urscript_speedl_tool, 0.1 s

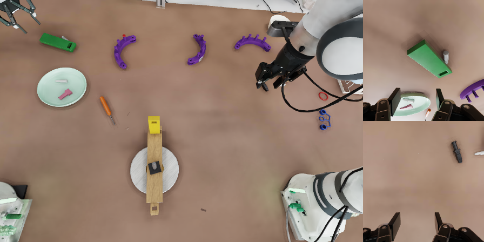R 341 499 354, -1 100 0, 100 1 6, 58. L -538 603 636, 51 79 -34, 74 -21 64, 60. Camera 706, 10 92 39, 99 -10 0

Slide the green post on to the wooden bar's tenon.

speedl(in_tool([0.000, 0.000, 0.000, 0.00, 0.00, 0.00]), a=5) # right
rq_move(89) # right
speedl(in_tool([-0.020, 0.027, 0.005, 0.64, 0.26, 1.03]), a=5) # left
rq_move(82) # left
